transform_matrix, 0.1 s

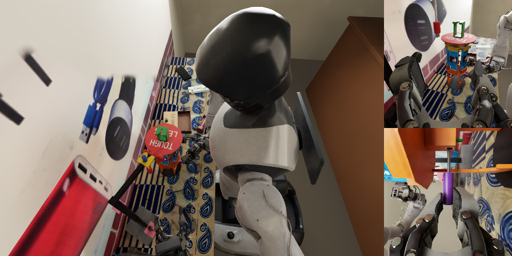R 254 -68 91, 64 77 4, 2 3 -100, 14. L 256 254 374, 37 -92 16, -93 -37 0, 68. Camera 168 380 1055, 5 -57 -82, -100 -9 0
right matrix: 0.767 0.024 0.641 0.254 -0.641 0.027 0.767 -0.068 0.001 -0.999 0.036 0.091; gripper: 0.014
left matrix: -0.056 -0.928 0.368 0.256 0.145 -0.372 -0.917 0.254 0.988 0.002 0.156 0.374; gripper: 0.068

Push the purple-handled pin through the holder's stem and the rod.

right matrix: 0.765 0.026 0.643 0.261 -0.644 0.024 0.765 -0.069 0.004 -0.999 0.035 0.090; gripper: 0.000
left matrix: -0.056 -0.928 0.368 0.256 0.147 -0.373 -0.916 0.254 0.988 0.003 0.157 0.374
